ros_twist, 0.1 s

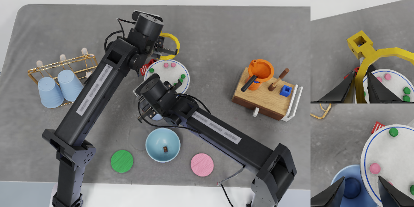R 351 35 153, 55 27 -79, 64 -74 19, 42. L 477 40 281, 68 -16 -72, -26 -96 -3, 14. Camera -2 2 976, 37 3 -93, 2 -100 -2

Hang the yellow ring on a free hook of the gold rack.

right_twist: {linear: {x: 0.075, y: -0.023, z: 0.023}, angular: {x: 0.42, y: -0.55, z: -0.19}}
right_gripper: {position: 0.044}
left_twist: {linear: {x: -0.060, y: 0.104, z: -0.026}, angular: {x: -0.15, y: 0.04, z: 0.46}}
left_gripper: {position: 0.000}
